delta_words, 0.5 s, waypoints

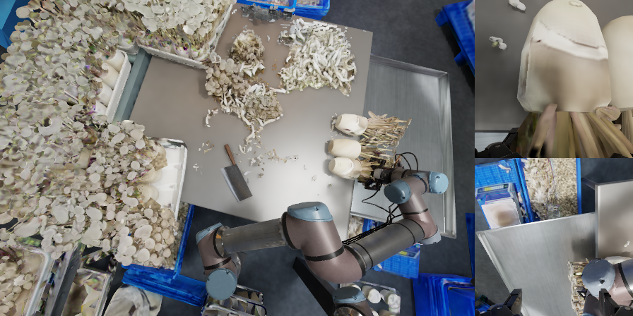R 687 598 -247, 20 87 45, -92 1 38, 87. L 608 985 105, -27 94 22, 21 -17 96, 87. Camera 1026, -1 98 18, 100 1 0

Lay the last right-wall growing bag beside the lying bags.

L right 7 up 77 near 10 tipaway 4 ccw 15 tipright 3 close 1
